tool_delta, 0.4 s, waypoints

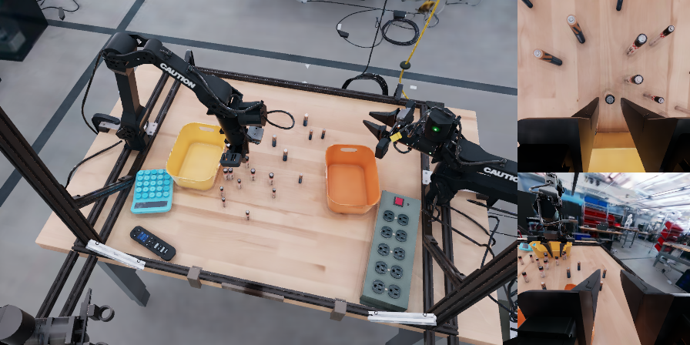R 306 813 726, -78 11 62, 60 -13 78, 29. L -45 934 690, 25 97 -5, -23 1 -97, 31. Camera 993, 0 83 56, 100 0 0

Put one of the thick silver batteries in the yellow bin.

R478495543509452503498 L499501519501500500469
